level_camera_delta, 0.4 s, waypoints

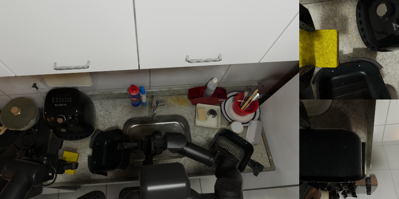R -158 1225 254, -79 62 0, -62 -79 3, 90. L -415 1151 175, 6 96 26, 98 -2 -19, 65. Camera 1377, 0 91 42, 100 0 0

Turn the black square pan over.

R493482495499500493486 L500500500500500500489
